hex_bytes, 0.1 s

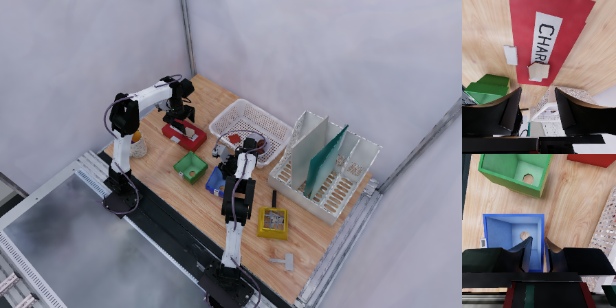R -25 1169 662, -65 72 25, 39 4 92, 27. L -211 1124 901, 0 100 0, 43 0 90, 71. Camera 1235, 0 84 55, 100 0 0

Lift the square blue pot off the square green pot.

8318027AF8088087F6AEC80080384480080080029A
